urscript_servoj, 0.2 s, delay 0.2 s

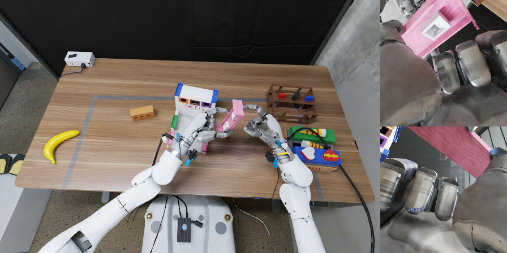R joints -61 -24 -1 -82 38 33 44, 487 -176 265, -2 98 18, -100 -2 1, 66, tips -72 -128 231, -69 -206 231, -28 -145 132, -7 -147 129, 13 -153 122. L joints 45 29 48 -101 -3 -11 17, 488 -134 239, 1 -98 -19, 100 1 1, 52, tips -72 138 220, -74 203 220, -33 152 123, -12 153 120, 8 159 113. Camera 157 1 848, 46 0 -89, 1 -100 0
servoj([-1.0664, -0.4113, -0.0104, -1.4273, 0.6717, 0.5840, 0.7622]) # right
rq_move(77) # right
set_thumb([-0.072, -0.128, 0.231]) # right
set_index([-0.069, -0.206, 0.231]) # right
set_middle([-0.028, -0.145, 0.132]) # right
set_ring([-0.007, -0.147, 0.129]) # right
set_little([0.013, -0.153, 0.122]) # right
servoj([0.7834, 0.5082, 0.8358, -1.7639, -0.0511, -0.1835, 0.2998]) # left
rq_move(117) # left
set_thumb([-0.072, 0.138, 0.220]) # left
set_index([-0.074, 0.203, 0.220]) # left
set_middle([-0.033, 0.152, 0.123]) # left
set_ring([-0.012, 0.153, 0.120]) # left
set_little([0.008, 0.159, 0.113]) # left

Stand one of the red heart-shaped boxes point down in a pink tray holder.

servoj([-1.1274, -0.5657, 0.0280, -1.5917, 0.4634, 0.4650, 0.6212]) # right
rq_move(69) # right
set_thumb([-0.071, -0.128, 0.231]) # right
set_index([-0.068, -0.206, 0.231]) # right
rq_move(155) # left
